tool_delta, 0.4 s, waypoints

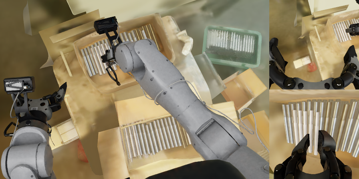R -84 1110 307, -38 89 25, 89 28 37, 17. L -258 925 169, -7 56 82, 99 -2 10, 121. Camera 1170, 0 99 17, 100 0 0

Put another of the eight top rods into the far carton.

R500495480500500500499
